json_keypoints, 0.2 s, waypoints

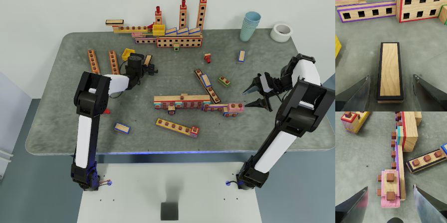R 311 -330 120, 0 70 -71, 100 0 1, 54. L 598 116 24, 84 -20 -50, -23 -97 0, 53. Camera -125 -9 823, 48 1 -88, -1 -100 -1
{"right": {"points": [310.6, -414.0, 205.7, 274.2, -330.1, 119.7, 347.9, -329.8, 120.4]}, "left": {"points": [496.3, 139.7, 83.2, 589.2, 80.3, 23.5, 606.0, 151.1, 23.6]}}

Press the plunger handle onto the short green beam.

{"right": {"points": [310.5, -413.9, 205.4, 273.8, -329.9, 119.4, 348.0, -329.6, 120.1]}, "left": {"points": [503.0, 138.2, 76.7, 596.0, 79.2, 17.2, 612.4, 148.3, 16.8]}}
